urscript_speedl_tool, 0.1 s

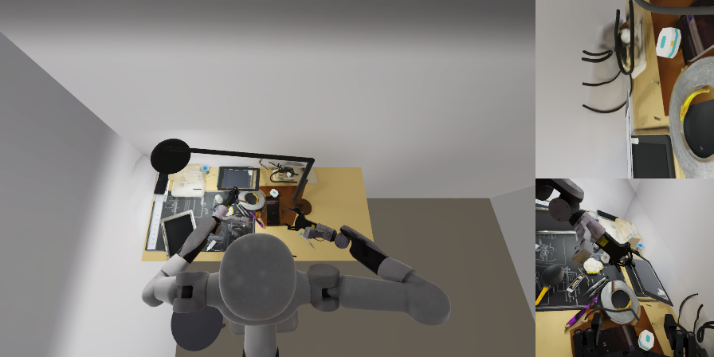R 113 1062 202, -85 28 44, 31 -40 86, 69. L -159 1216 382, 43 33 84, -1 93 -37, 2. Camera 1312, 1 94 35, 100 -1 0

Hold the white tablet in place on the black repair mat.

speedl(in_tool([0.000, 0.000, 0.000, 0.00, 0.00, 0.00]), a=5) # right
rq_move(0) # right
speedl(in_tool([-0.080, 0.008, -0.032, 0.00, 0.00, 0.00]), a=5) # left
rq_move(255) # left
